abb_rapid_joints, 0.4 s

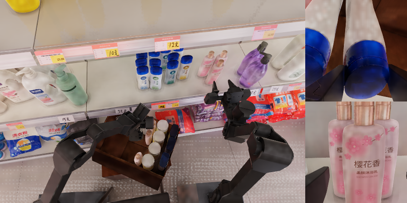R joints -19 114 37 76 -22 0, 465 -400 116, 100 6 -2, 6 -100 -1, 65. L joints -43 140 84 -12 -14 143, 392 -1 -109, 43 -8 -90, 8 100 -5, 30. Camera 56 -58 781, 45 -3 -89, -6 -100 1
T_ROB_R: MoveAbsJ [-18.9,114.3,37.1,75.8,-22.0,0.2], vmax, fine, tool0;
T_ROB_R: g_MoveTo 64.6;
T_ROB_L: MoveAbsJ [-43.3,139.9,84.0,-12.0,-13.8,143.4], vmax, fine, tool0;
T_ROB_L: g_MoveTo 29.9;

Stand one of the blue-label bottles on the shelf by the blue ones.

T_ROB_R: g_MoveTo 64.8;
T_ROB_L: MoveAbsJ [-43.6,136.1,80.7,-12.7,-14.0,143.1], vmax, fine, tool0;
T_ROB_L: g_MoveTo 17.6;
